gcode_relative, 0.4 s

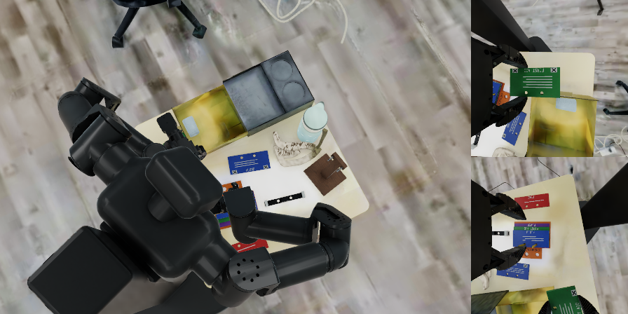R 164 -70 90, 0 1 -100, 52 85 1, 72. L 162 149 88, -1 -1 -100, 96 -27 -1, 78. Camera 9 -213 1981, 14 14 -98, 69 -72 0

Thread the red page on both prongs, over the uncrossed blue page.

T1 G91 G1 X-25.1 Y-45.5 Z7.1 A-0.3 B0.1 C1.8 S64.1
T2 G91 G1 X57.2 Y8.0 Z0.8 A-0.2 B-0.4 C-1.9 S65.3
